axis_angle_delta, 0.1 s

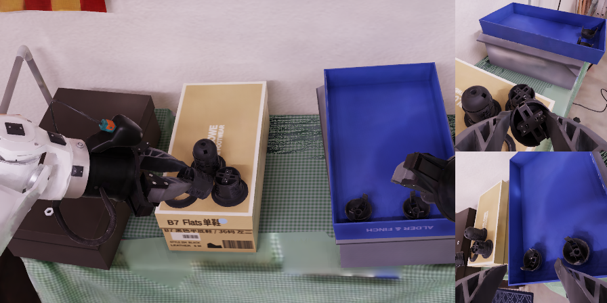R 509 -64 223, 50 54 -68, -4 -77 -64, 53. L 549 232 188, 35 -72 -60, -87 -48 7, 36. Camera -2 3 957, 61 18 -78, 11 -98 -14

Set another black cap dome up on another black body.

right position: 0.3 -0.3 -0.6; rotation: -0.97 0.10 0.22 8.9; gripper: 5.3
left position: 0.8 3.1 -1.0; rotation: 0.90 0.41 0.11 8.8; gripper: 2.6
